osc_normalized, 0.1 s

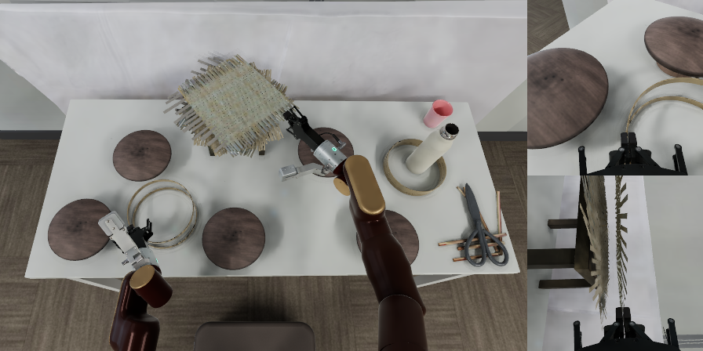R 699 -94 178, 75 67 0, 0 0 100, 2. L 393 329 61, 65 47 -60, 59 -80 2, 2. Camera 150 -7 994, 40 -2 -91, 1 -100 3

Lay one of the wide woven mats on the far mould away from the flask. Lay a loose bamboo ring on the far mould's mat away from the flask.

[-0.012, -0.010, 0.006, 0.000, 0.000, 0.000, 1.00, -0.017, 0.030, 0.074, -0.013, -0.053, 0.029, 1.00]
